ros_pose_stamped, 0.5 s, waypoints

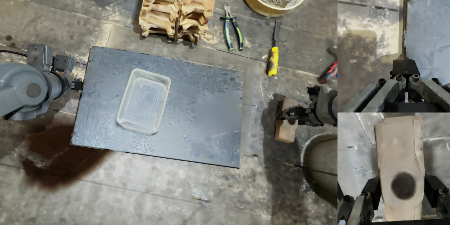R 500 -360 55, 3 1 -100, -5 -100 -2, 53. L 476 323 23, 38 -2 -93, 12 -99 7, 0. Camera 292 64 699, 22 -6 -97, 20 -97 10
right_pose: {position: {x: 0.5001, y: -0.3601, z: 0.0553}, orientation: {x: -1.000, y: 0.023, z: -0.015, w: 0.007}}
right_gripper: {position: 0.0526}
left_pose: {position: {x: 0.4763, y: 0.3228, z: 0.0225}, orientation: {x: 0.979, y: 0.067, z: 0.192, w: 0.022}}
left_gripper: {position: 0.0000}

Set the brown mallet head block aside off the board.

right_pose: {position: {x: 0.5020, y: -0.3762, z: 0.0327}, orientation: {x: -0.999, y: 0.029, z: -0.015, w: -0.001}}
right_gripper: {position: 0.0118}
left_pose: {position: {x: 0.4763, y: 0.2987, z: 0.0223}, orientation: {x: 0.979, y: 0.063, z: 0.190, w: 0.034}}
